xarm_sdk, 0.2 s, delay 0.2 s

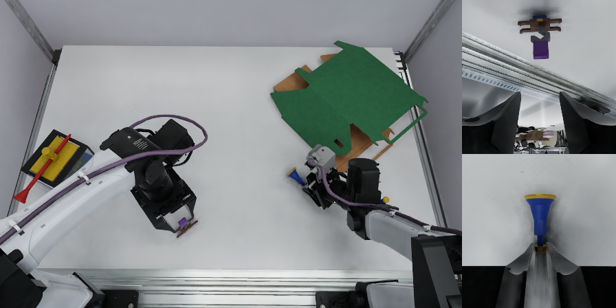R 293 -212 20, 56 55 -62, 70 -71 0, 14. L 174 104 140, -9 -9 -99, 61 -79 1, 42. Camera 1 -7 860, 42 0 -91, 1 -100 0
right.set_servo_cartesian([292.9, -212.4, 20.3, -179.6, -51.5, 44.2])
right.set_gripper_position(136)
left.set_servo_cartesian([173.9, 103.7, 140.1, 179.2, 7.3, 37.5])
left.set_gripper_position(399)

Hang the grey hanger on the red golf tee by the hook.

right.set_servo_cartesian([292.7, -212.4, 20.1, -179.6, -51.5, 44.2])
right.set_gripper_position(0)
left.set_servo_cartesian([186.0, 110.9, 138.9, 179.2, -17.9, 41.0])
